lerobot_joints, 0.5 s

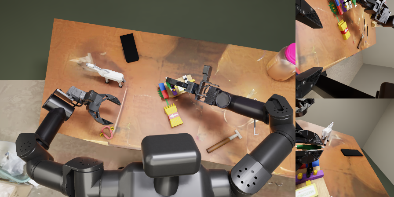R joints -79 -51 118 -93 -133 -2 19, 519 -72 133, 47 79 -40, 19 -53 -82, 14. L joints -30 58 -49 -80 30 -22 -82, 331 192 129, -30 -81 -50, -94 35 0, 99. Camera 13 58 1315, 32 -1 -95, -1 -100 1
{"right_j1.pos": -78.6, "right_j2.pos": -50.9, "right_j3.pos": 117.9, "right_j4.pos": -93.1, "right_j5.pos": -133.3, "right_j6.pos": -2.4, "right_j7.pos": 18.7, "right_grip.pos": 13, "left_j1.pos": -29.8, "left_j2.pos": 57.8, "left_j3.pos": -49.2, "left_j4.pos": -79.5, "left_j5.pos": 30.4, "left_j6.pos": -22.2, "left_j7.pos": -82.1, "left_grip.pos": 96}

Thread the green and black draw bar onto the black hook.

{"right_j1.pos": -80.1, "right_j2.pos": -51.0, "right_j3.pos": 118.9, "right_j4.pos": -97.2, "right_j5.pos": -129.7, "right_j6.pos": -5.4, "right_j7.pos": 11.7, "right_grip.pos": 0, "left_j1.pos": -29.8, "left_j2.pos": 57.8, "left_j3.pos": -49.2, "left_j4.pos": -79.5, "left_j5.pos": 30.4, "left_j6.pos": -22.2, "left_j7.pos": -82.1, "left_grip.pos": 97}
